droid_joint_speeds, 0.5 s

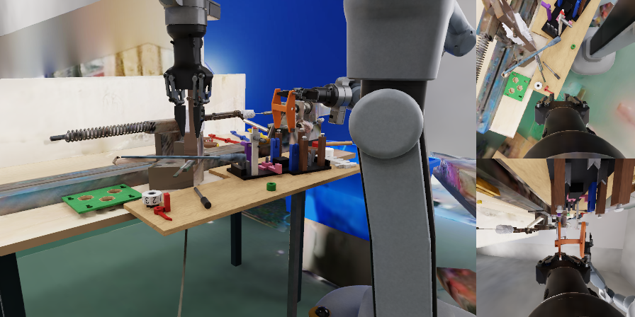R joints -95 40 15 112 -148 -33 24, 313 -93 227, 61 79 7, -79 61 1, 7. L joints 92 45 -27 -118 -48 18 33, 325 348 185, 0 0 -100, -100 0 0, 31. Camera -71 926 307, 44 -86 -25, -89 -45 0

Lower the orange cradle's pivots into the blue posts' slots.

[0.04, 0.16, 0.04, -0.10, -0.04, 0.01, 0.19, 1.00, 0.00, 0.00, 0.00, 0.00, 0.00, 0.00, 0.00, 0.69]
